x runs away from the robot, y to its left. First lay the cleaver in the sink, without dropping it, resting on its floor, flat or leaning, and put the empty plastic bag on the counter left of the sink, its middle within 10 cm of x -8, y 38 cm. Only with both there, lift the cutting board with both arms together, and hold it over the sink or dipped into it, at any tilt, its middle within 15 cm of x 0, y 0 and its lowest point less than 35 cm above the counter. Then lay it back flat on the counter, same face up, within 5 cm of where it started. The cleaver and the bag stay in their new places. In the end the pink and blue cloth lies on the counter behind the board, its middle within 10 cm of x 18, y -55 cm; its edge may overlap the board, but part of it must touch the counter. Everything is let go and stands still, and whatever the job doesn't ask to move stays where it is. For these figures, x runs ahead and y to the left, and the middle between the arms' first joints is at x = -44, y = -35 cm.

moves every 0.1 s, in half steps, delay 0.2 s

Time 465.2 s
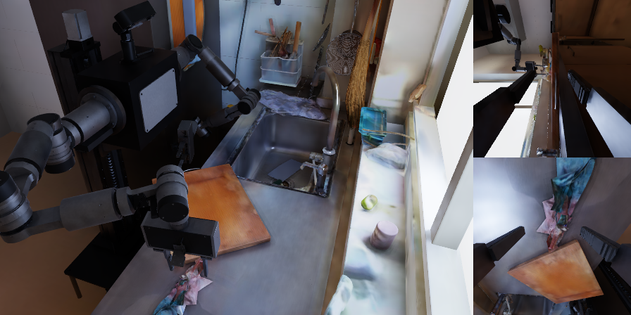C534 R473681395503599512402500522080e406609365 L447696532491501400500600501050e512663588

R497502496500506500512
R497502496500506500512
R496502499498508500505
R496500499498508500500
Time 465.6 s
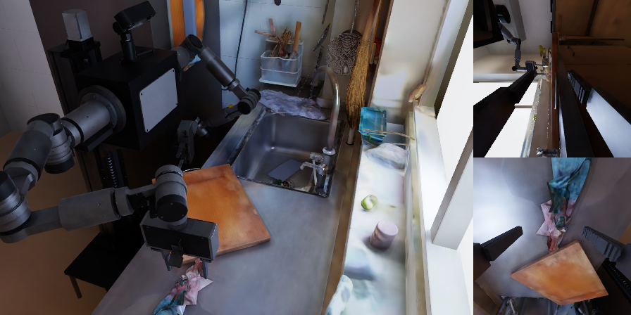C534 R473681395503599511404500527089e405609365 L447696532491501400500600501050e512663588

R495500497500506500500
R497502496500506500500
R497502496498508500500
R496502499498508500500
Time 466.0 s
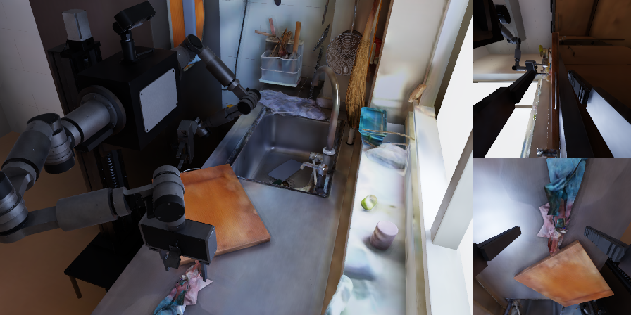C534 R472682394503599510405500532092e404609365 L447696532491501400500600501050e512663588

R496500499500506500500
R495500497500506502500
R497502496498506500500
hold
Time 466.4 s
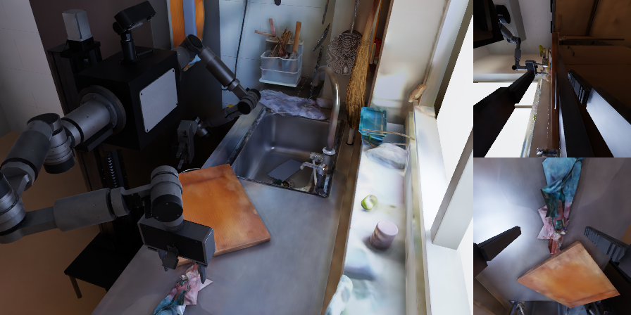C534 R471682394504600509407500537092e403609365 L447696532491501400500600501050e512663588

hold
hold
hold
R501536504e502512500
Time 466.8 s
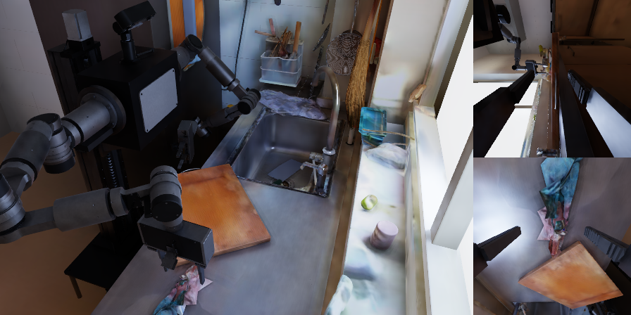C534 R471682393504600508408500539092e403610365 L447696532491501400500600501050e512663588

R499604510e502532498
R492618511e502534498
R491560507e500518498
R496514501
R500500500
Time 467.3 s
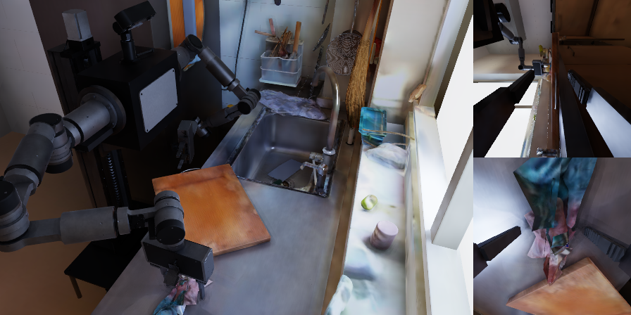C534 R470699395503600508408500539092e403614364 L447696532491501400500600501050e512663588

hold
hold
R500500500500500500460
R500500500500500500460
R500500500500500500460
